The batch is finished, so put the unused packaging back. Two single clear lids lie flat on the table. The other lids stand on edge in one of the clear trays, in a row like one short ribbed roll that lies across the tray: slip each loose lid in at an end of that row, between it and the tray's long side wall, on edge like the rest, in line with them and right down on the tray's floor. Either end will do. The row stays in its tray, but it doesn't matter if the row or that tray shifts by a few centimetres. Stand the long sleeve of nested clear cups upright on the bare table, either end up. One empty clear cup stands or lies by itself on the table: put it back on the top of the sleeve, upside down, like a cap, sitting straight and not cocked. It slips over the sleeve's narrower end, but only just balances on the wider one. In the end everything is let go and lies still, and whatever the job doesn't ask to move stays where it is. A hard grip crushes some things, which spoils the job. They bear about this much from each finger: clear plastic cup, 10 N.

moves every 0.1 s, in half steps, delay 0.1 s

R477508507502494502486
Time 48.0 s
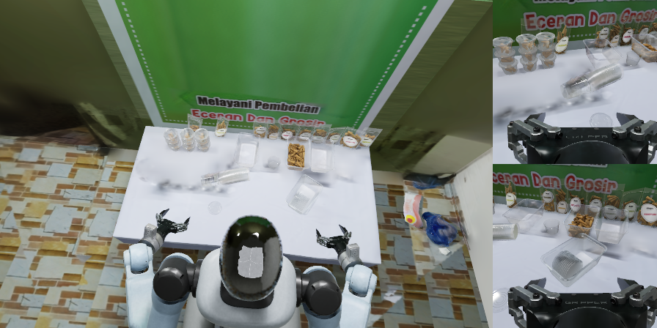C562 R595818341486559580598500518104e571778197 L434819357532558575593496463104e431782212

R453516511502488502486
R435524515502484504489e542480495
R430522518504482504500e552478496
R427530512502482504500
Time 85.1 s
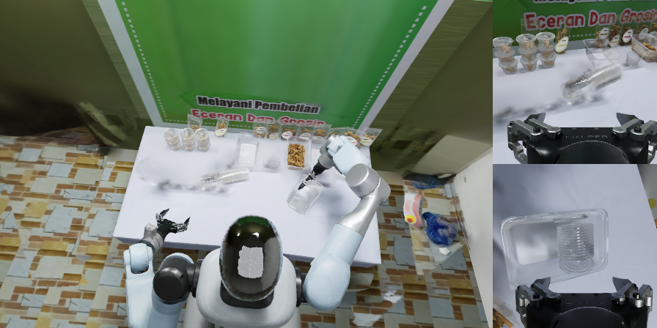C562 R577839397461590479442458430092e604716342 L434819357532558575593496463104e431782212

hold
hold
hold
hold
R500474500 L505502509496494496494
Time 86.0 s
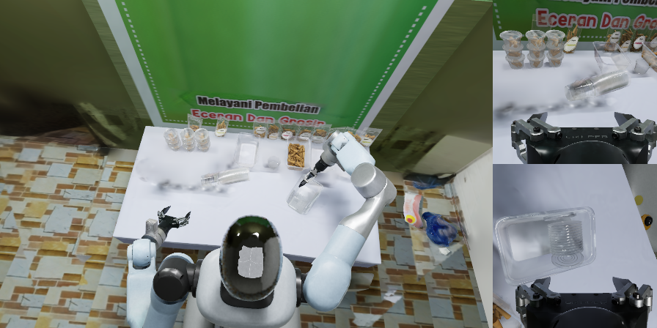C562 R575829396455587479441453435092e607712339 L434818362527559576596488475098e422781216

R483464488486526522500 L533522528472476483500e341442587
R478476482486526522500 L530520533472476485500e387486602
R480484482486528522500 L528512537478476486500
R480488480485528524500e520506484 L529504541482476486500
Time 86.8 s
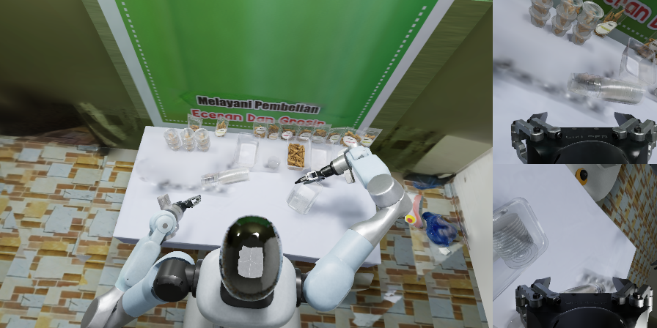C562 R567819390423562488442423472092e618714331 L443823376517577561591464520098e389781251

R467496490486528522500 L521504546482474484500e478510609
R465496494485526524500e507512495 L521504546482474484500e476496607
R466500498485526524500e500512502 L513506545483474488500
R470510497484524520500 L519506544482474486500
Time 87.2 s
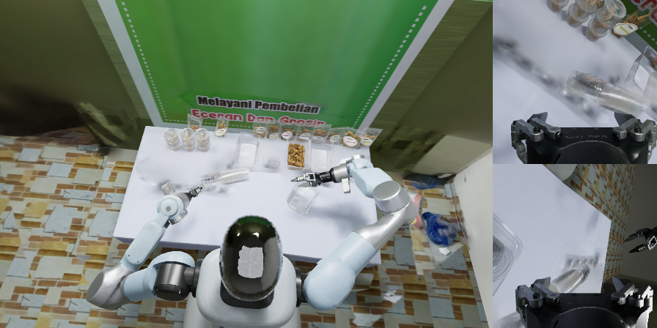C562 R560817390412547500453412491092e623718327 L447825383515583553581459542098e387785271

R470508499484526522500 L523506544482474482500e512512589
R472508505484526522500 L521506546482474482500e504496588
R471508509485526524500e498524504 L513508545480474486500
R469508514485526524500e493522509 L519508542480474486500
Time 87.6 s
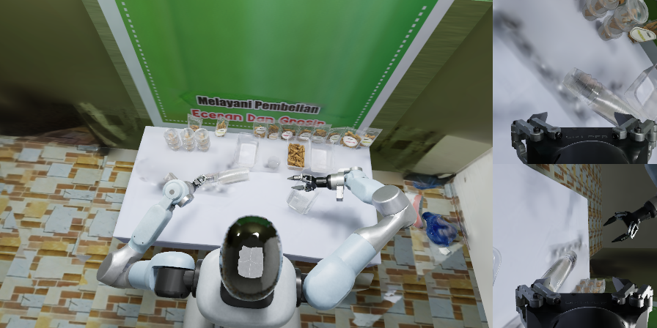C562 R554818392407533514468406508092e624722326 L452827391516588544566457562098e390788288

R471514509484524522500 L521508542480474484500e519498574
R473516511484524522500 L521508544480474482500e498474575
R474514515484526522500 L511508545480472486500
R476512517484526522500 L515510543480472486500
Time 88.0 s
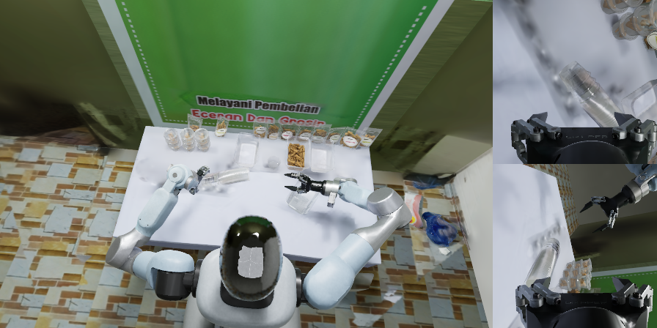C562 R549819397406519530488403523092e623728327 L456828399520592534547461579098e394788303

R478512517484526522500 L519510540480474484500e507474562
R480514518484526522500 L517512542480474484500e509474557
R478514519485526524500e489532509 L513512543480472486500
R476514519487524524500e487534510 L517514540480472486500
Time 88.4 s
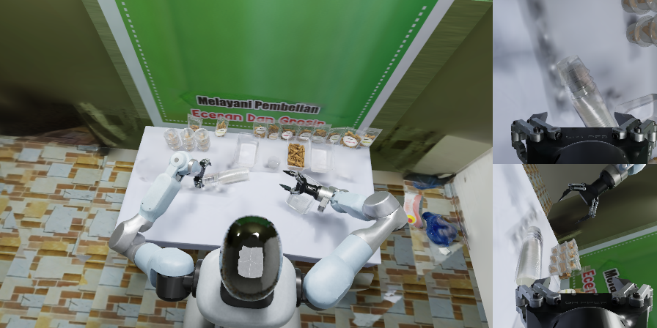C562 R546821402412508547510406533092e623735327 L461830407525594525526469591098e397784314

R476514519486524522500 L520516538480474484500e523488546
R480516520484526522500 L516520536480474484500e523488542
R478516519485526524500 L514524537478472484500
R483512506492512515500 L510518521487484491500
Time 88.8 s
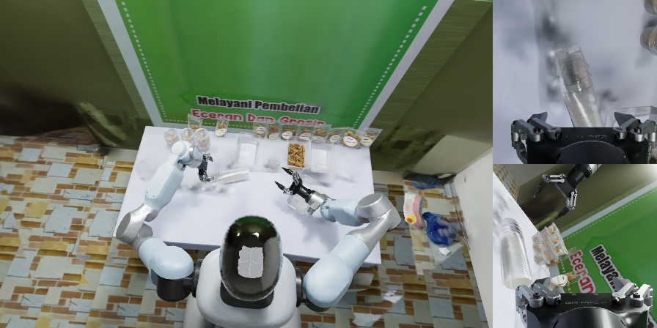C562 R543824407423500564532413538092e621741328 L465833414531593517505480598098e402783323

R487512506491510513500 L508520513489486491500
R494510517491516513500 L507522511487482489500
R487512512491516513500e499532492 L507524511487482489500
R488508503495508509500e505522489 L505512507493490495500
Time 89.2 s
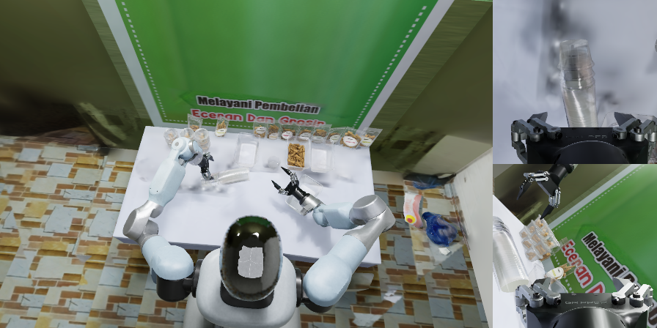C562 R541826410430497572544419539092e619746329 L467838416536592512493490599098e406784326

R494506503497508508500 L502510504496492496500
R501508506495508507500 L504512504493490495500
R496508504495508507500 L502514504493490495500
R493506505497508506500 L502514502493492495500
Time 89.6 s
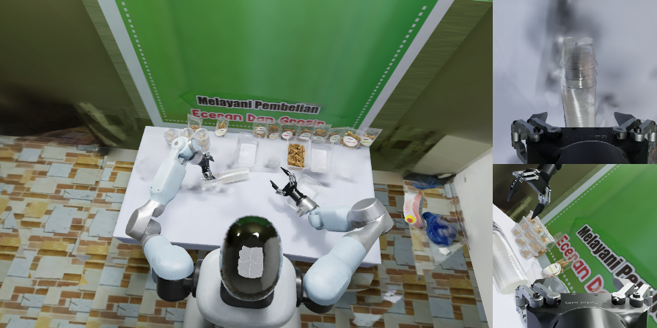C562 R541828411435495576551423539092e619750328 L468840417539592511486494599098e408785326

R490506503495506509500 L504514500493492495500
R492506503495506509500 L504514500493492495500
R494504505497506506500e503518490 L502512500496494496500
R492504501e505514489 L500506502
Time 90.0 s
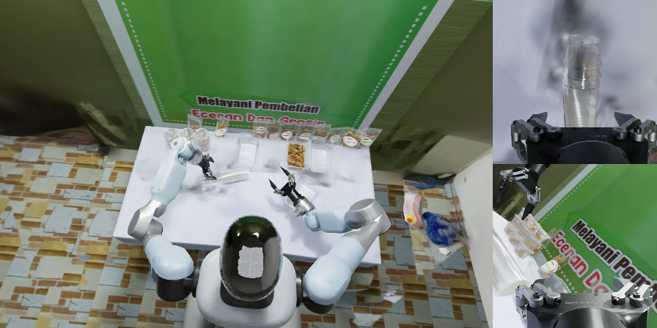C562 R540829412440495579557427538092e618752328 L469842417541591509481499598098e410786327

hold
hold
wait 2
L511526505
L523550507500498498500
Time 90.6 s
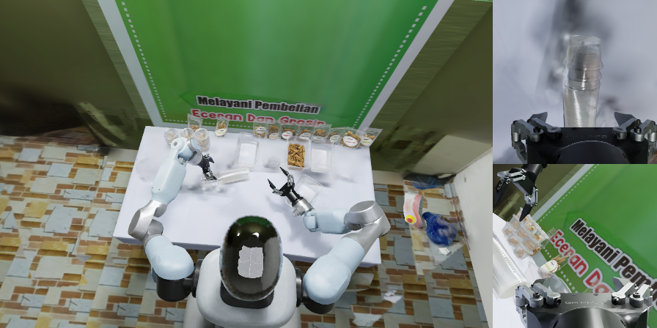C562 R540829412440494580558428538092e618754327 L469843418541591509480499598098e411787327

L531568505498498498492
L529572505498498500492
L525568505498500500494e548528500
L516546502e540522499
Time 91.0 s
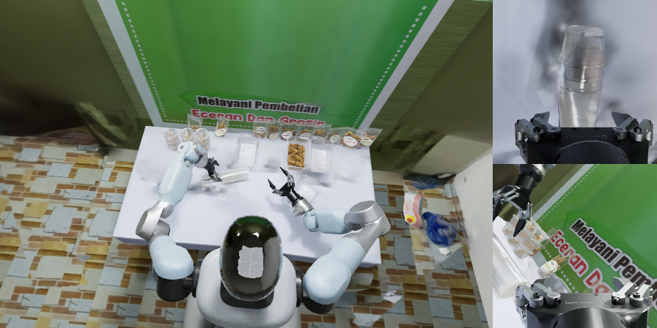C562 R540829412440494580558428538092e618754327 L475855420542590510479499598092e417791327

L516536500
L511534505
L513534505
L510528503
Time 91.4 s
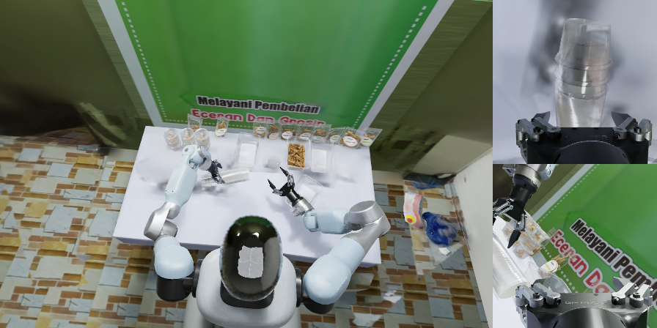C562 R540829412440494580558428538092e618754327 L478863421543590509478500598091e423794327

L506522501
L504516502
L504514502
L504514502
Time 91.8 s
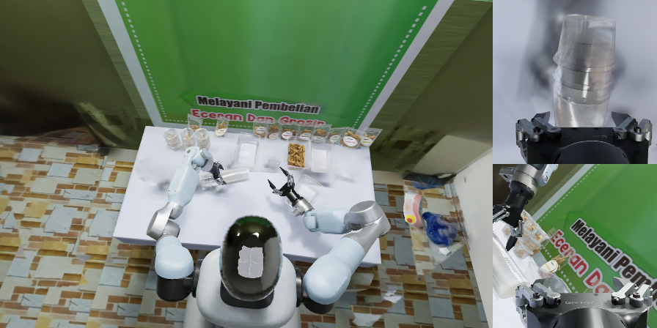C562 R540829412440494580558428538092e618754327 L480867421542590509478501598091e425794328

L504512504e516506500
L504512504e516506500
L508510501
L500508498
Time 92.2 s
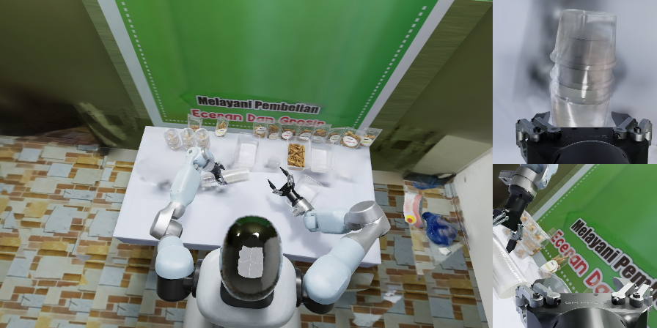C562 R540829412440494580558428538092e618754327 L481869422542590509479500598091e428795328

hold
hold
hold
R499510506495512509500 L498500500500500502495
R497522512488522517500 L498500500500500502495
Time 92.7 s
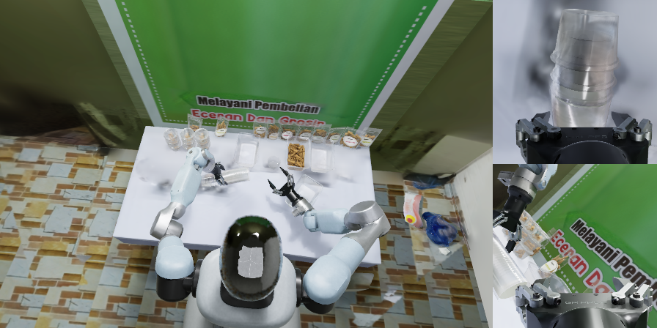C562 R540830413442494581559429537092e618755327 L481870422542590509479500598090e428795328

R487530510485526524500 L499488492500500500493
R489530509487526526500e483554488 L500478484500500500493
R491532507487526524500e484558480 L497460474502502502493
R497534508485528524500 L496446468504504504493
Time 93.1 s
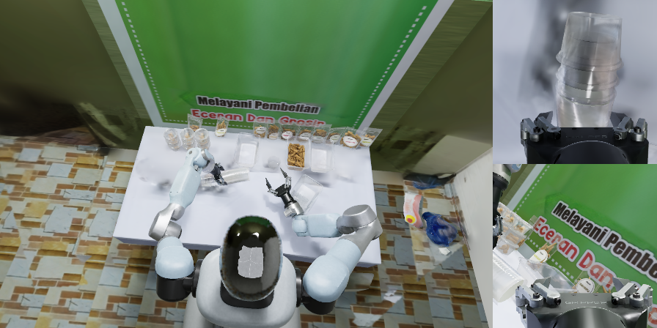C562 R540835415459495591576443531092e614763326 L481867419542591509478500598082e426796326

R495530507485526524500 L497454476513514511493
R493530505487526524500 L502470484518522518493
R496532504487528524500e477554476 L506480485521526522493
R494532505487526524500e478558470 L505482489521526522493
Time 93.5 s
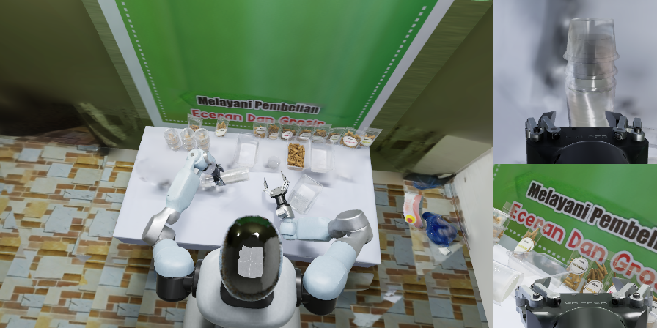C562 R540842417478500598589459520092e610772324 L479860415534593513489490599073e420796323

R502534504485528526500 L503484490521526522493e462478500
R499534506485528526500 L505484491521526522493e458474505
R496530504487528524500 L503482492521526524493
R498530504487528524500e469548473 L505480493523526522493
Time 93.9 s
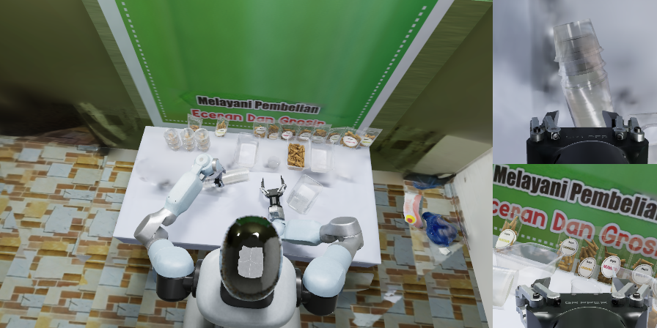C562 R541849418498508600597477504092e604782320 L479858414522595522509476597065e414793322

R498532504487526524500e470552467 L507480493523528522493
R502538504485528524500 L505480493521526522493
R501534506487528524500 L509482491519526522493e473474509
R501530506487528524500 L507478495521526522493e473470511
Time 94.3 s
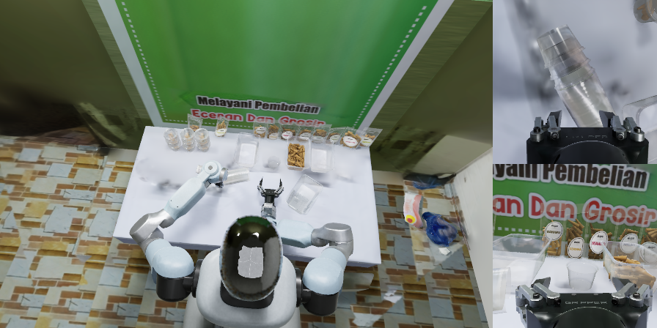C562 R541856419515519597599493486092e598790316 L479854413512594533531465588056e410790322

R500518502491516513500e475530479 L506478497523526522493
R498504502498506504500e491524475 L509480495521526522493
R504506496 L511482493521526522493
L511480495521526522493
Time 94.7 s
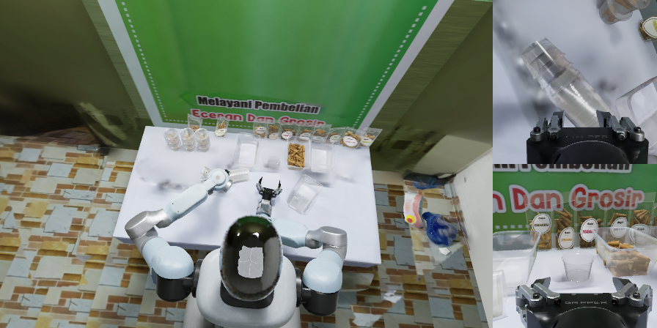C562 R541859419523525594597500477092e594795313 L480850413504589546552459575047e406786323

R496500500 L509482495521526522493e483478510
L512480497521526522493e485476512
Re498510484 L510480499521526522493
Re498512482 L512482499518526520493
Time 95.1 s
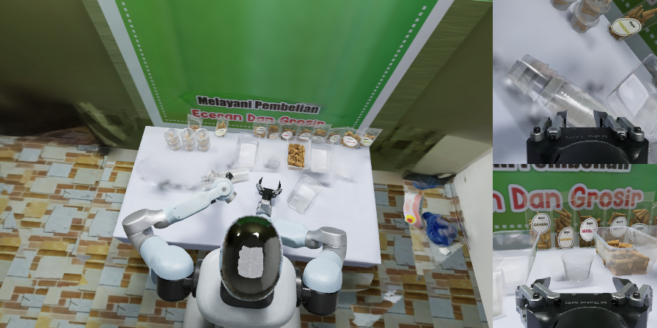C562 R541859419523525594597500477092e593795313 L481847412499581558571459558038e403782325

L510484497519526522493
L512482499521526522493
L514484496521526522493
L512484499519524522493
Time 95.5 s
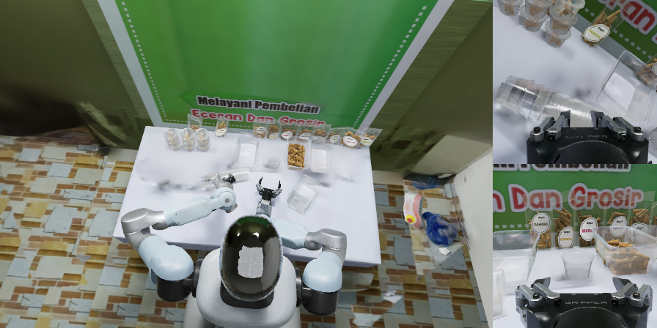C562 R541860419523526594597500476092e593796311 L483843413499571570586465537030e401780325

L512486499518524520493
Re500510484 L512484501520526520493
Re500510482 L510486499519526522493
L510486499519524522493
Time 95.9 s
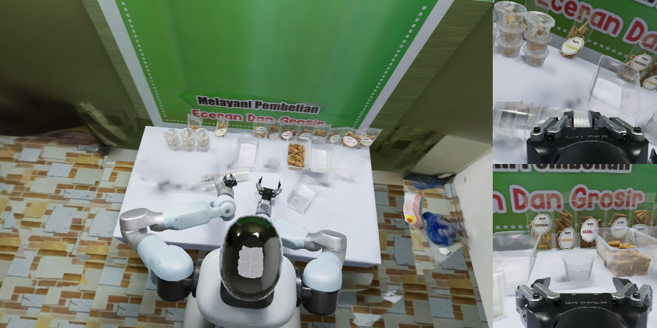C562 R541859419523525594597500477092e593797310 L485840414502561580595475517021e399778325

L512484501521524522493e491498491
L512488499521526522493e489498489
L514490496519524522494
L514488498519524522495
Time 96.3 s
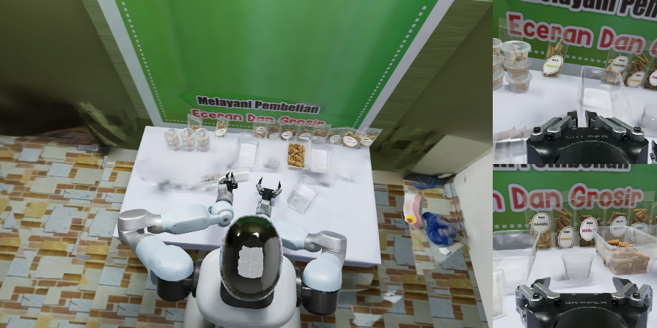C562 R541859419523526594597500476092e593797309 L487836414508548587599490496012e398777325

L512506501512516513495
Re498508486 L502526502503504506495
Re498510484 L502530502500500502495
L506524501502502500500
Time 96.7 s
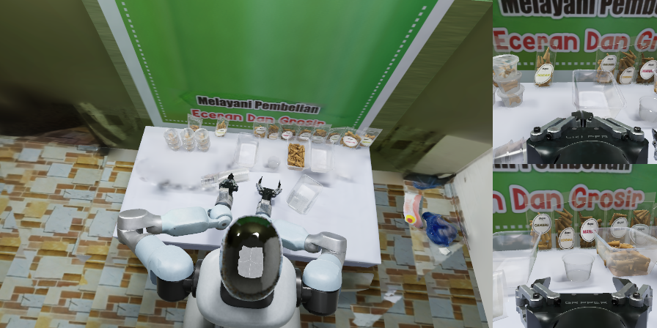C562 R541859419523525594597500477092e593798308 L489837415513543589599499487001e397776325

L502520502
L500518500e505514491
L502514500500500502500e505514491
L502516500
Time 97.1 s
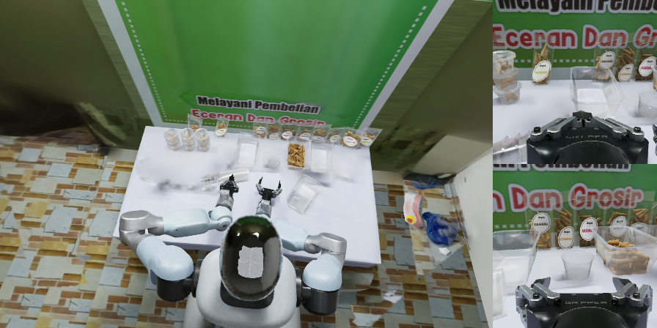C562 R541859419523525594597500476092e593799308 L490841415513543590599499486000e399778324

L502512502
L500512502
L500506502
Re499506490
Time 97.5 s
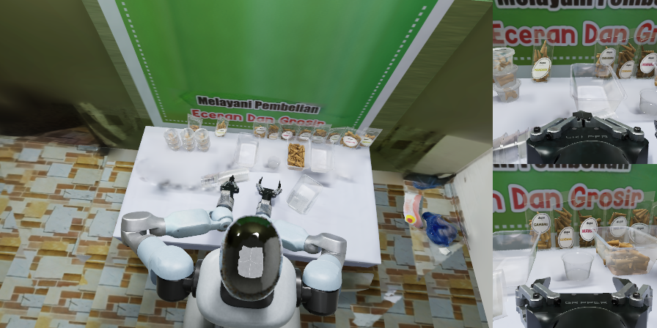C562 R541859419523525594597500476092e593799307 L490843415513543589599500486000e400780324

Re499506490
hold
hold
hold
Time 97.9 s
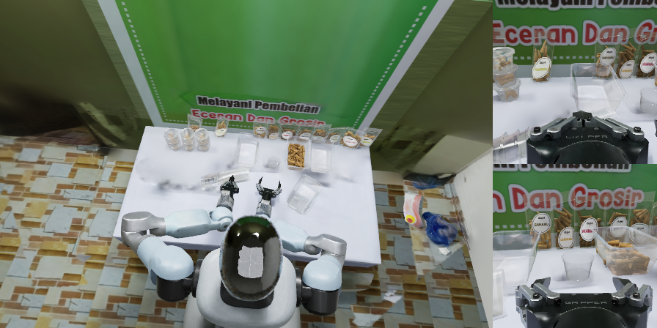C562 R541859419523525594597500477092e592799306 L490844415513543590599500486000e400780324

L498500500498496496540
L496500500493490493540
L492498503486480485540
L491494505482474480540
L493490507482472480540
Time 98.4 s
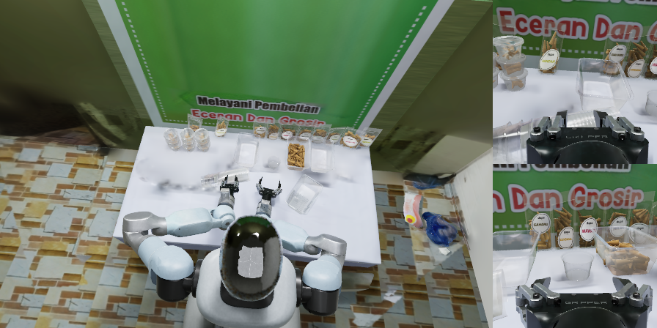C562 R541859419523525594597500476092e592800306 L488845415507549587600492497046e401781324

L493490505484474480540
L494492505484474480530
L489494505482472480517e520522496
L491492507482472480507e522522496
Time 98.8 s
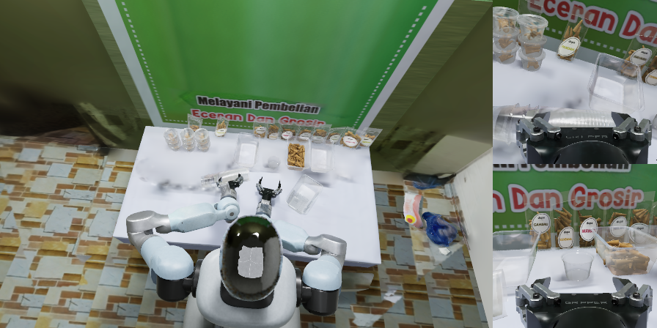C562 R541859419523525594597500476092e592800306 L486844416498560580596479518093e405784325

L487494506482472482500
L489494505482472482500
L489494507482474480500
L487492510484474480500
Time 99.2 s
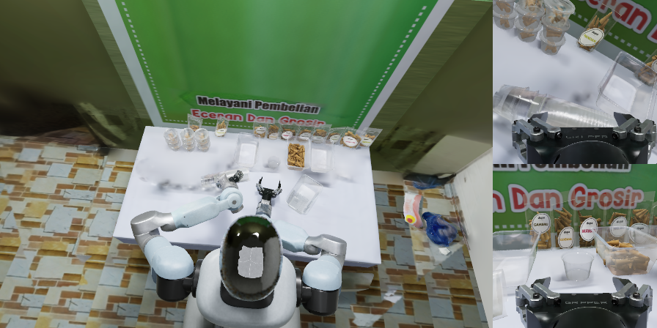C562 R541859419523525594597500476092e592800306 L485844416492571570587471540097e409787325

L483494510482472482500
L487496508482472482500
L487492510482470480500
L487494508482472480500
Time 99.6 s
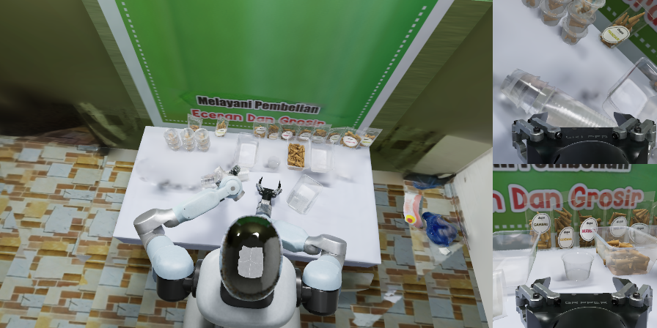C562 R541859419523525594597500476092e592800306 L482844416490581557573466560097e413788327

L487492510482472482500
L485494508482472482500e507482523
L487494510482472480500e501476526
L481492512482472484500
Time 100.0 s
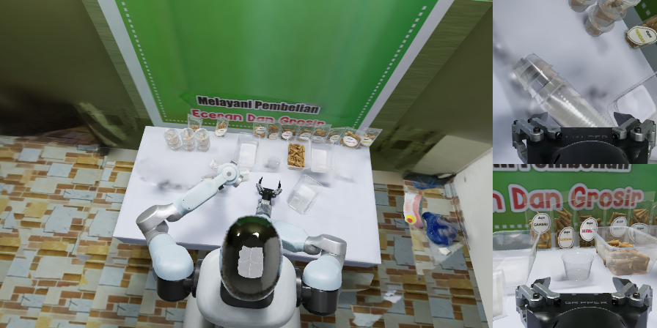C562 R541859419523525594597500476092e592800306 L481843417493590544554467577097e415787330

L483494510482472482500
L487494508482472480500
L483494508482472482500e487462526
L479494510482472484500
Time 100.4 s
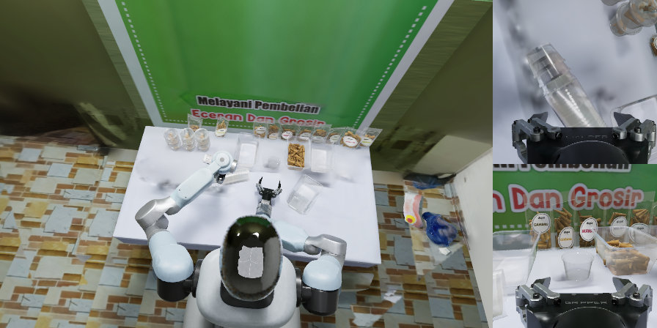C562 R541859419523525594597500476092e592800306 L479843417499596529533473590097e415783335

L481496510482472484500
L485496508482470482500
L485494508482472482500
L483494508480472482500e491478513
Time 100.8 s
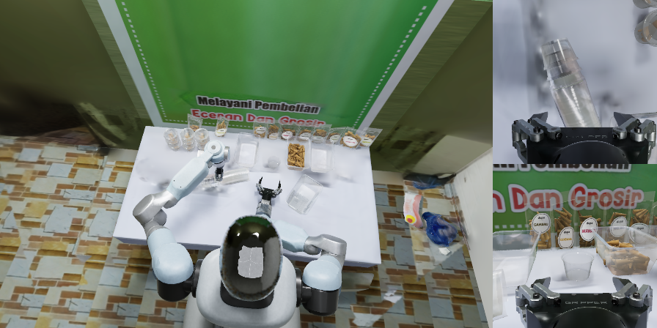C562 R541859419523525594597500476092e592800306 L477842418507598517512482598097e414778338

L481496508480472482500
L481496508482472482500
L483496506482470482500
L487496506489482489500
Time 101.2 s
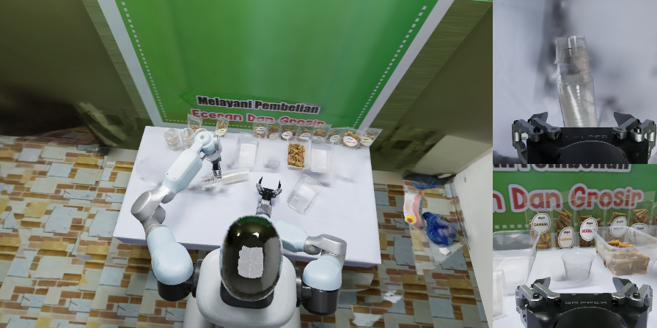C562 R541859419523525594597500476092e592800306 L475842419518598505491496599097e413775340

L491496505498494496500
hold
hold
hold
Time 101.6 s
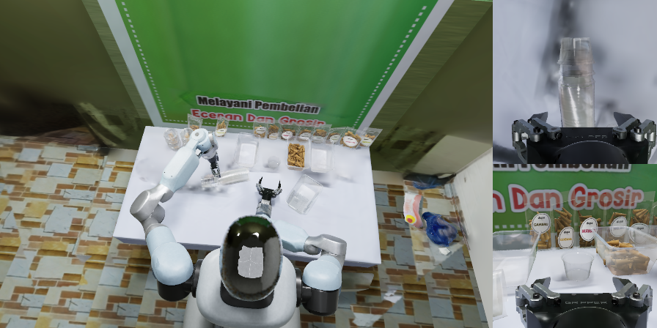C562 R541859419523525594597500476092e592800306 L473841420521598503485500599097e413775340

hold
L490512497
L477528497
L461546492
L455556491
L459552491e499528476
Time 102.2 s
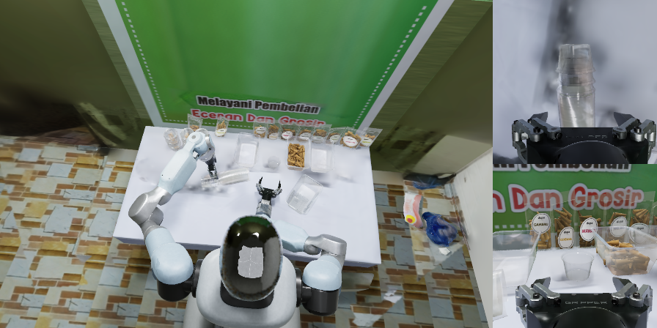C562 R541859419523525594597500476092e592800306 L468847419521598504486499599097e411777337

L469556493498498500493e512532481
L481558494498498498493
L481558494498500500494
L487534495
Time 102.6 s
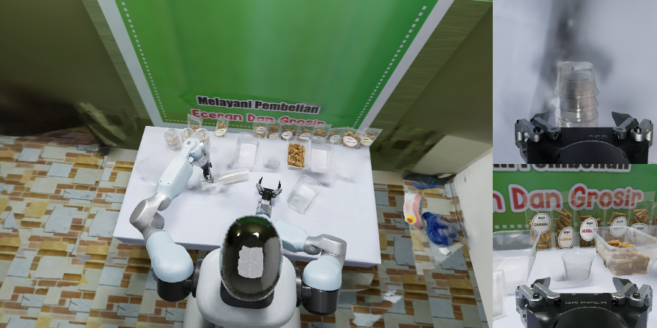C562 R541859419523525594597500476092e592800306 L462858418521598504485499599092e412782333

L498526498
L504528502
L506532499e524520495
L504526498e522520496
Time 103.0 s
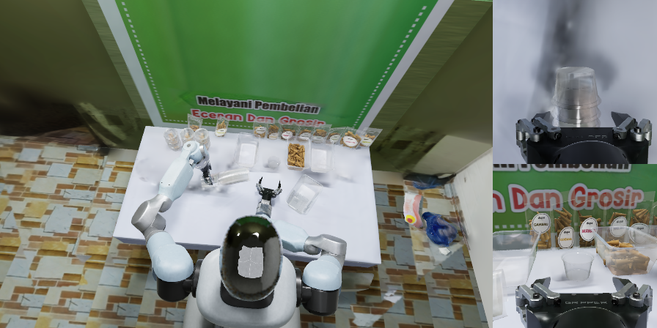C562 R541859419523525594597500476092e592800306 L461864419520598504486499599091e413784332

L506520497
L502516498
L502516500
L502516500
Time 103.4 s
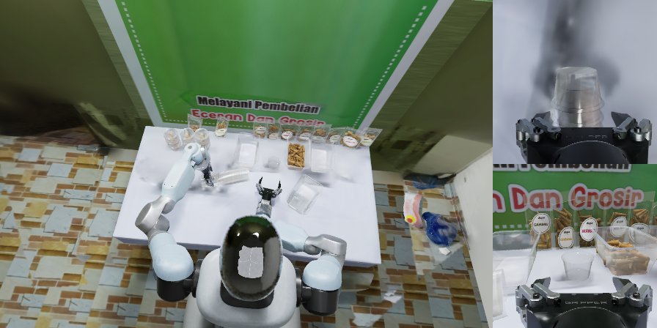C562 R541859419523525594597500476092e592800306 L462867418521598503485500599091e416786332

L500516500
L500514498
L500510498
L500504500
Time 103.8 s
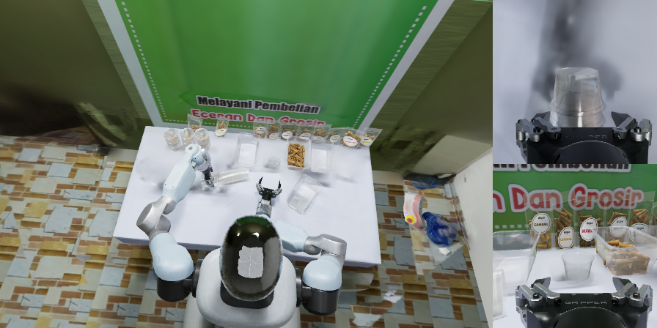C562 R541859419523525594597500476092e592800306 L463870418521598503485500599091e417787332

hold
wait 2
L494502499
L490502499500498500500
L486500500
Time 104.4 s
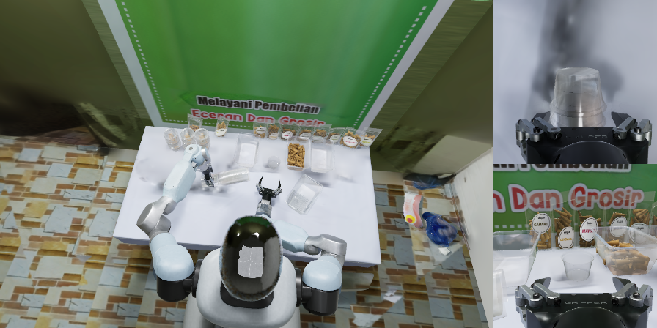C562 R541859419523525594597500476092e592800306 L463870418521598503485500599091e417787332

L484500498
L490500499
hold
hold
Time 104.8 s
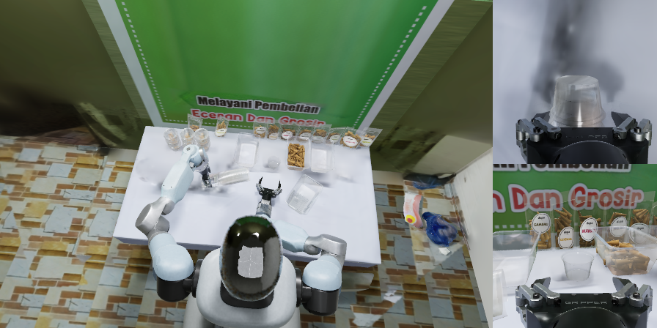C562 R541859419523525594597500476092e592800306 L460870418520598503484500599091e416787331

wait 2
L500498500500498500495
L500498500500498500495
L500500500500500500493
L500500500500500500493
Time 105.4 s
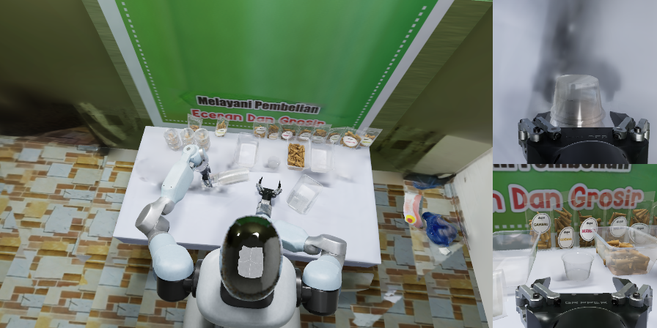C562 R541859419523525594597500476092e592800306 L460870418521598504484500599086e416787331

L500500500500500500493
L500500500500500500493
L500500500500500500493
L500500500500500500493
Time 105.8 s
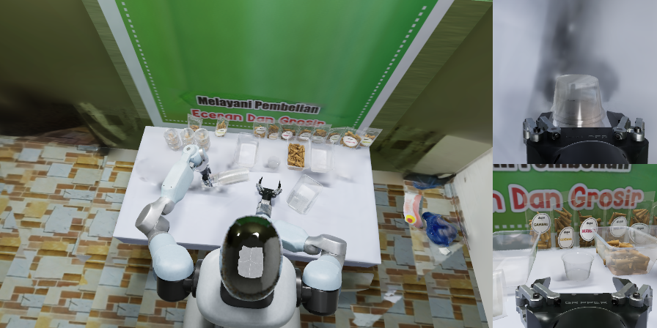C562 R541859419523525594597500476092e592800306 L460870418521598504484500599078e416787331

L500500500500500500493
L498500500500500500493
L498500500500500500493
L500500500500500500493
